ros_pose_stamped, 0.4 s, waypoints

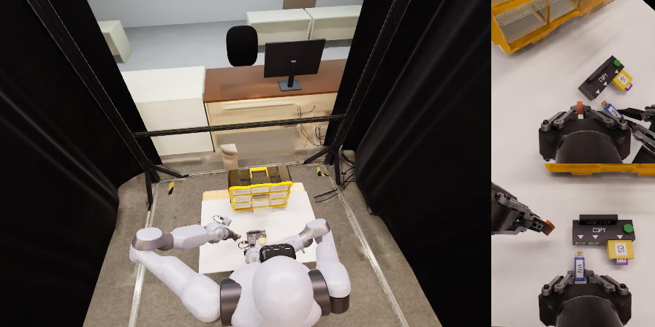R 315 47 26, 41 2 -91, 4 -100 0, 19. L 392 111 61, 17 -44 -88, -66 -72 23, 9. Camera -80 74 1383, 63 -3 -78, -9 -100 -3
right_pose: {position: {x: 0.3152, y: 0.0469, z: 0.0262}, orientation: {x: -0.977, y: -0.020, z: -0.212, w: 0.005}}
right_gripper: {position: 0.0193}
left_pose: {position: {x: 0.3925, y: 0.1112, z: 0.0609}, orientation: {x: 0.913, y: -0.329, z: 0.160, w: 0.181}}
left_gripper: {position: 0.0095}

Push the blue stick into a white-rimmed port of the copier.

right_pose: {position: {x: 0.3179, y: 0.0450, z: 0.0251}, orientation: {x: -0.977, y: -0.018, z: -0.213, w: 0.002}}
right_gripper: {position: 0.0062}
left_pose: {position: {x: 0.3829, y: 0.1375, z: 0.0412}, orientation: {x: 0.880, y: -0.447, z: 0.125, w: 0.098}}
left_gripper: {position: 0.0000}
